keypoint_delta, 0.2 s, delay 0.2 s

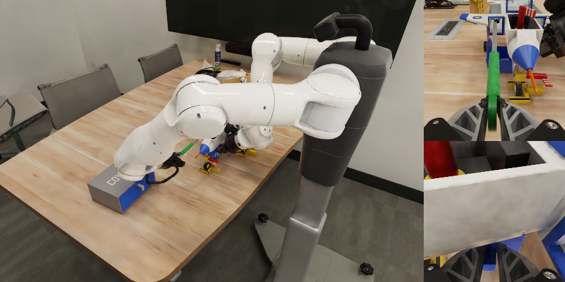R 42 693 950, -51 67 53, 72 0 69, 12. L -120 620 813, 43 50 75, 87 0 -49, 7. Camera 744, 0 56 83, 100 0 0

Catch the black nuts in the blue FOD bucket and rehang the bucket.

R494502504508497511491497494 L500500500494500504506500497
